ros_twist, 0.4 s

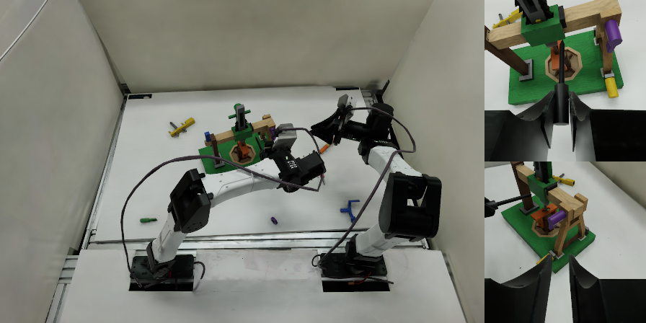R 378 -195 236, 39 92 -7, 92 -39 0, 18. L 305 -32 209, 90 30 -32, 24 -95 -22, 16. Camera -191 23 964, 53 2 -85, -1 -100 -3

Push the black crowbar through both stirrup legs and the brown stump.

right_twist: {linear: {x: 0.000, y: 0.000, z: 0.000}, angular: {x: 0.00, y: 0.00, z: 0.00}}
right_gripper: {position: 0.018}
left_twist: {linear: {x: -0.021, y: -0.015, z: -0.137}, angular: {x: 0.12, y: 0.04, z: 0.02}}
left_gripper: {position: 0.000}
